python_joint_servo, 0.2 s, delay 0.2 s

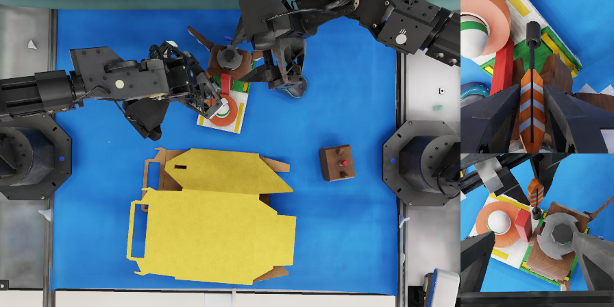R joints -35 6 11 38 49 -66, 184 -27 204, -13 63 -77, 98 22 1, 64. L joints 17 9 15 12 47 148, 165 51 123, 24 -25 -94, 73 68 1, 17. Camera 3 -3 722, 2 0 -100, 2 -100 0
right.servo_j([-0.603, 0.101, 0.199, 0.662, 0.861, -1.153])
right.gripper.move(0.064)
left.servo_j([0.293, 0.165, 0.265, 0.208, 0.820, 2.578])
left.gripper.move(0.017)

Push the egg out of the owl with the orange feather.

right.servo_j([-0.609, 0.111, 0.197, 0.669, 0.863, -1.149])
left.servo_j([0.276, 0.205, 0.291, 0.196, 0.771, 2.558])
left.gripper.move(0.000)
